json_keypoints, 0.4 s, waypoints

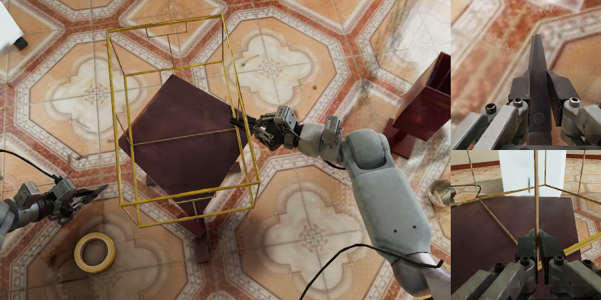R 574 46 319, 21 96 -18, 98 -21 1, 5. L 429 427 40, 50 -47 -72, -68 -73 1, 16. Camera 127 4 1186, 39 6 -92, 14 -99 0
{"right": {"points": [549.5, -69.1, 339.7, 561.8, 49.1, 318.4, 586.5, 43.8, 318.6]}, "left": {"points": [369.0, 483.7, 126.7, 416.8, 413.7, 39.8, 441.3, 440.0, 39.6]}}

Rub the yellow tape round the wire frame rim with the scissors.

{"right": {"points": [548.3, -70.7, 333.8, 563.3, 46.5, 310.7, 582.8, 42.3, 310.7]}, "left": {"points": [374.2, 486.2, 110.2, 429.1, 422.1, 24.3, 442.5, 436.9, 24.1]}}
